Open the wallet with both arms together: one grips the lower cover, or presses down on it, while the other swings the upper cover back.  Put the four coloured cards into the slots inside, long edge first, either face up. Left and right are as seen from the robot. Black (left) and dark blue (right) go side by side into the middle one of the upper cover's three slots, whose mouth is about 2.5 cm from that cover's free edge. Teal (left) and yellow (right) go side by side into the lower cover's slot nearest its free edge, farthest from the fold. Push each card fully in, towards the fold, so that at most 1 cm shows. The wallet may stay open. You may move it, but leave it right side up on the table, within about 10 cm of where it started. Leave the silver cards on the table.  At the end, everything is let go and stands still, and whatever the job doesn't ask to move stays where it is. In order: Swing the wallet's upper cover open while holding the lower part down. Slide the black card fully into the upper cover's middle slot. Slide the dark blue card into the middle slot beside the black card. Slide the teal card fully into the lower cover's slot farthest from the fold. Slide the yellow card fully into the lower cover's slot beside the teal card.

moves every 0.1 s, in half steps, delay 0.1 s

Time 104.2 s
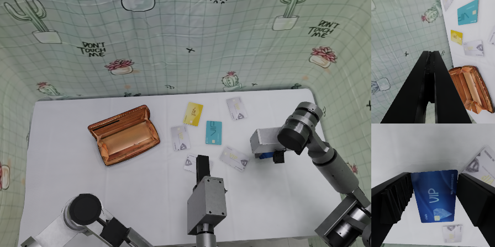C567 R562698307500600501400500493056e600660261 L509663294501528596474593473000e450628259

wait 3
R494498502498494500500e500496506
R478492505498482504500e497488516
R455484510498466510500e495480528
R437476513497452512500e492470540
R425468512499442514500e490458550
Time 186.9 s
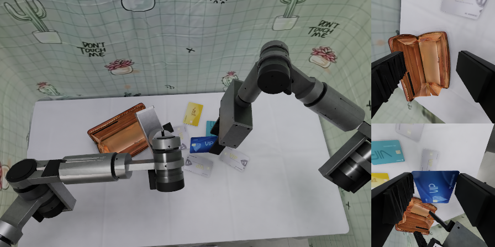C567 R518669307472593476488472405053e594625289 L478676313479584550531554422067e423627274

L577482444528526501500e543508478
L531494476510510500500e518504491
L506500496
hold
hold
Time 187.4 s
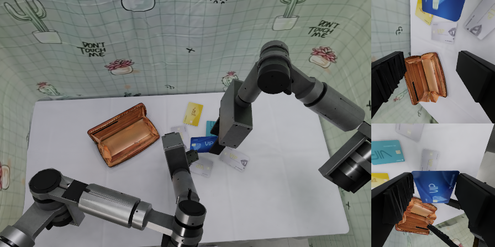C567 R518669307472593476488472405053e594625289 L489674305486577562520564426067e432629269

hold
L502500500504500500500e502502498
L514498497518502501500e512504491
L530494492532506502500e527508483
L545488482542512500500e537512476
L558482471548516494500e540514470
L566478457549520490500e542514466
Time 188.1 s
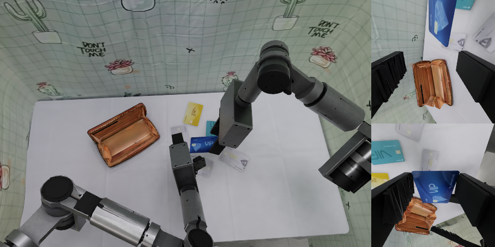C567 R518669307472593476488472405053e594625289 L497671303491554584519584449067e438631265

L567478447543524490500e538512468
L555482451533522490500e529510473
L534490466520514493500e517506483
L515498485508506496500e508502492
L504500496
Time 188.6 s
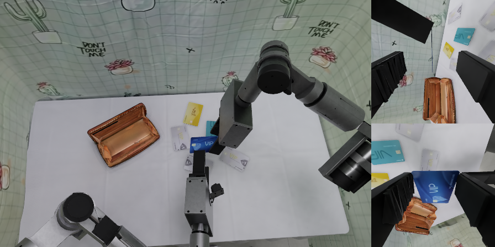C567 R518669307472593476488472405053e594625289 L509667293508531595519593468067e444633260

hold
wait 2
L500500508500500500495
L499502516498500502495
L499502516498498502495
L499502516500498500495
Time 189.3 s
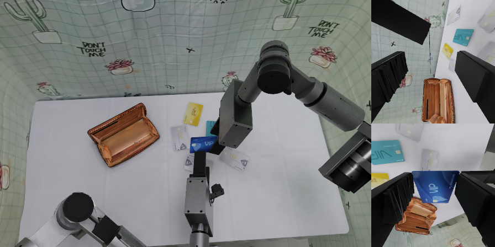C567 R518669307472593476488472405053e594625289 L509668294508532595519593467061e444633260

L499502514500500500495
L497502512498500500495
L500502510498500500495
L500502510500500502495
L500502506500500500495
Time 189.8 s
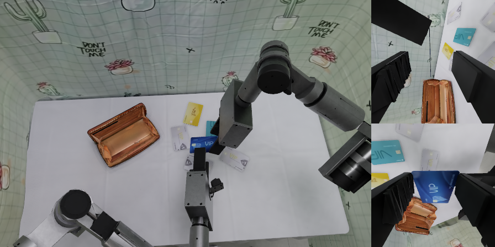C567 R518669307472593476488472405053e594625289 L509669298507533594518592466053e443632261

L500502506500500500495
L500502508500500500495
L500502506500500500495
L500502506500500500495
L502502506500500500495
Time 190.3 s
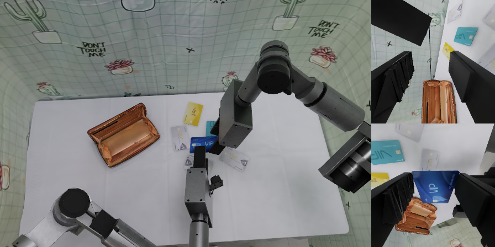C567 R518669307472593476488472405053e594625289 L509670299507533594518592466044e442632262

L502500504500500500495
L500500504502500500495
L500502504500500500495
L500502504500500500495
L500502504500500500495
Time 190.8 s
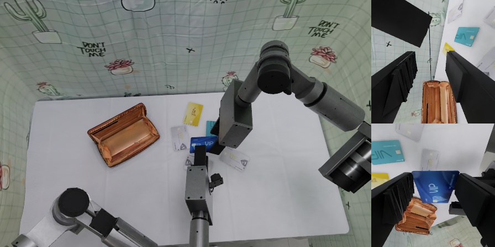C567 R518669307472593476488472405053e594625289 L509670301507533594519592466036e442632262

L502502504500500500495
L500500504500500500495
L500502504500500500495
L502502504500500500495
L500500504500500500495
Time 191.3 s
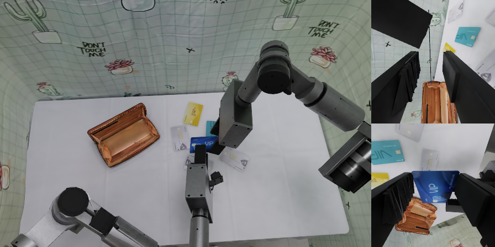C567 R518669307472593476488472405053e594625289 L509670302507533594519592466028e442632262

L500500502500500500495
L500500500500500500495
L500500500502500500495
L500500500502500500495
L500500500500500500495e504492504
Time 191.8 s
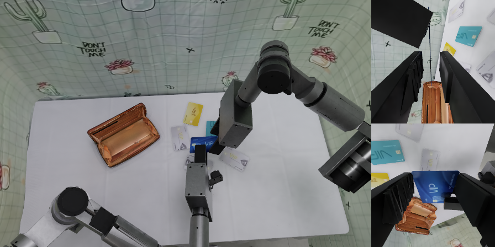C567 R518669307472593476488472405053e594625289 L509670302507533594518592467020e442631262

L500500500500500500495e504490504
L502498502500500500495
L500500500500500500495
L500500500500500500495
L500500500500500500495
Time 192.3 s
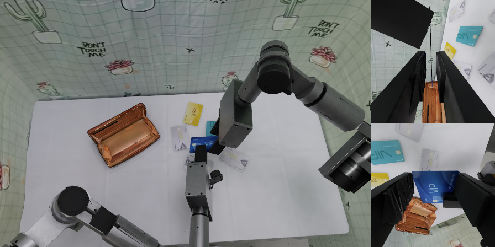C567 R518669307472593476488472405053e594625289 L509670303507532594518593467010e442631263

L500500500500500500495
L500502500500500500495
hold
hold
hold
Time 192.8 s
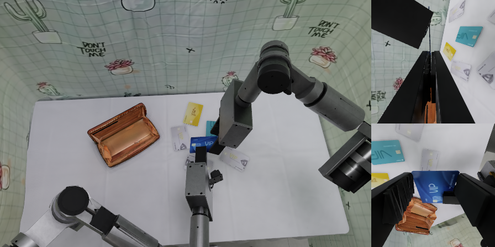C567 R518669307472593476488472405053e594625289 L509671303507533594519592467001e442631263

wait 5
R500500500500500500517
R500500500500500500517
hold
hold
hold
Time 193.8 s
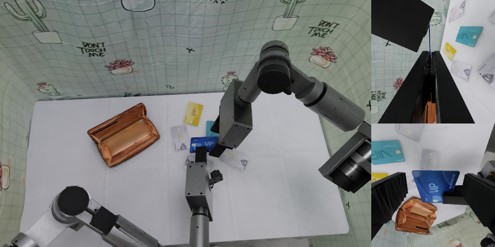C567 R518669307472593476488472405070e595624290 L509671303507532594519592467001e442631263

hold
R506492502
R514482505
R516478505
R516478507
R514478507
R514478507
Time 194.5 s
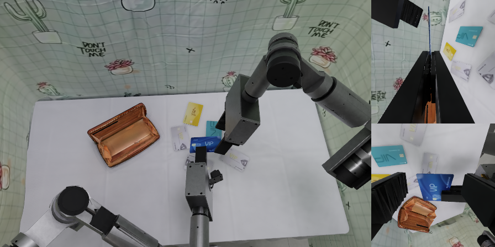C567 R522664308473593475489472405070e596622291 L509671303507532594519592467001e442631263

R512484505
R506492502
hold
hold
hold
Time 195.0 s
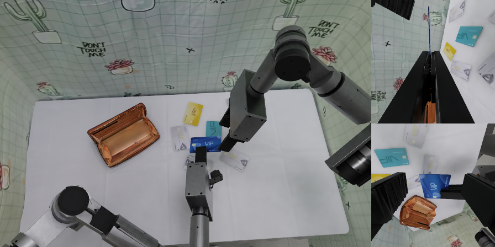C567 R524662308473593476489472405070e597621291 L509671303507532594519592467001e442630264

hold
L490500505496496502500e496496506
L467504514484490507500e489486515
L449506519469484510500e481476527
L443502515463482512500e477470529
L450498506467488510500e479472525
L470496501480494505500e485482517
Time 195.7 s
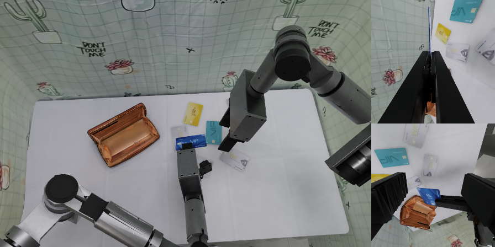C567 R524662308473593476489472405070e597621291 L497672305492556583515583446000e439626268

L490496500492496502500e496492506
hold
hold
hold
hold
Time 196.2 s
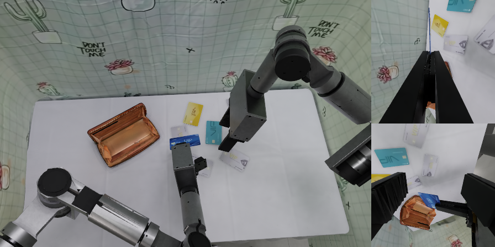C567 R524662308473593476489472405070e597621291 L495672305490559580515581443001e437623270

L492502510498498502500e496498504
L470506531492490508500e492490510
L443508553481478513500e485482515
L421510568471468515500e479476521
L407512567463464510500e473470525
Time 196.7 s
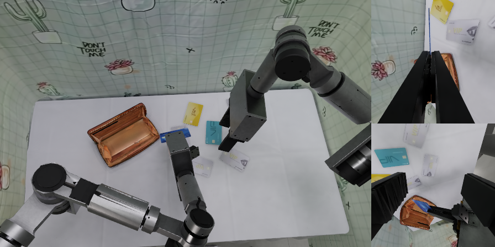C567 R524662308473593476489472405070e597621291 L484674315473567569516574434001e434620273

L405510557456464502500e467466526
L414508542450464494500e467462524
L431504525451466486500e469464522
L451496514455472478500e469466518
L472492507463478474500e471472515
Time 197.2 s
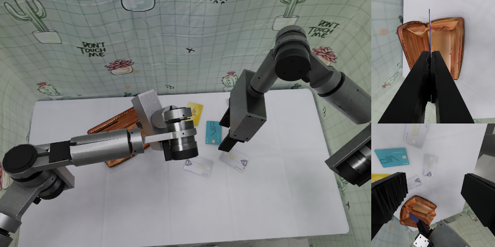C567 R524662308473593476489472405070e597621291 L463676324465591521543536417001e427612278

L486490503473484477500e479478511
L494492502485492485500e490486505
L500496502494496496500e498494502
hold
hold
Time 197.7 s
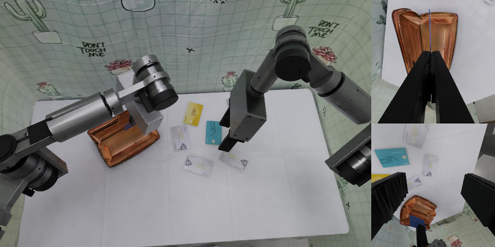C567 R524662308473593476489472405070e597621291 L461675325475597505554519418001e423607280

hold
hold
L496500508
L491500514498500502500
L491500514
L493500514
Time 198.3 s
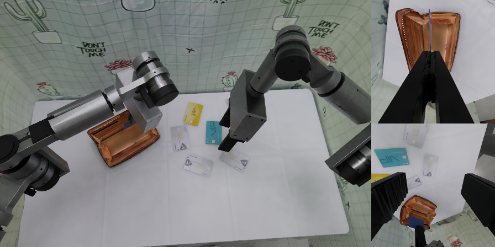C567 R524662308473593476489472405070e597621291 L460675327474597505554518418001e424607280

L493500512500500502500
L496500510
L496500510498502502500
L496498508
L498498508
